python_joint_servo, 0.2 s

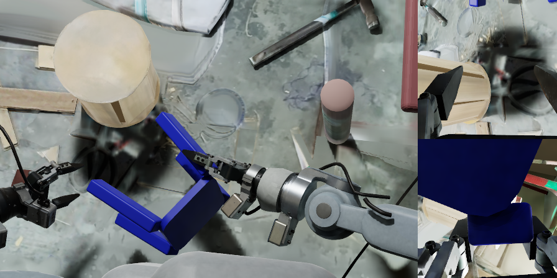R joints -27 40 -66 110 -67 -7 4, 294 81 263, 32 87 -38, -11 43 90, 40. L joints 99 -7 2 -95 26 -28 -18, 229 310 178, 40 -65 -64, -76 15 -63, 73. Camera 106 31 1441, 18 2 -98, 10 -99 0
right.servo_j([-0.468, 0.690, -1.157, 1.911, -1.174, -0.123, 0.074])
right.gripper.move(0.040)
left.servo_j([1.722, -0.119, 0.035, -1.657, 0.457, -0.490, -0.315])
left.gripper.move(0.073)

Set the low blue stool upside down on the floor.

right.servo_j([-0.496, 0.682, -1.167, 1.842, -1.269, -0.157, 0.280])
right.gripper.move(0.000)
left.servo_j([1.735, -0.066, 0.045, -1.716, 0.422, -0.501, -0.258])
left.gripper.move(0.067)
